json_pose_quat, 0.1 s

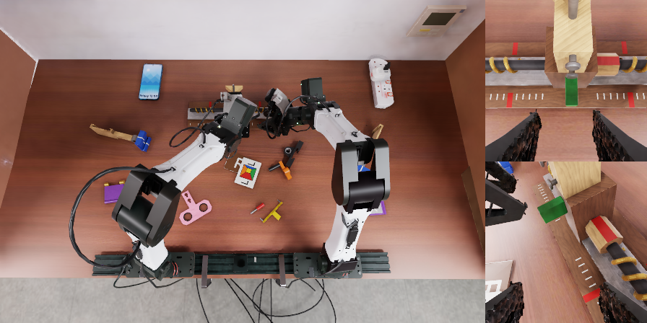R 450 -65 96, 18 80 -57, 90 -37 -23, 51. L 439 37 116, 65 0 -76, 0 -100 0, 37. Camera 38 5 903, 31 0 -95, 0 -100 0
{"right": {"position": [0.450, -0.065, 0.096], "rotation": [0.336, -0.764, -0.450, -0.317], "gripper": 0.051}, "left": {"position": [0.439, 0.037, 0.116], "rotation": [0.000, -0.939, 0.000, -0.345], "gripper": 0.037}}

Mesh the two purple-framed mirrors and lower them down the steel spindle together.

{"right": {"rotation": [0.335, -0.764, -0.451, -0.318]}, "left": {"position": [0.431, 0.034, 0.133], "rotation": [-0.009, -0.935, -0.008, -0.356], "gripper": 0.039}}
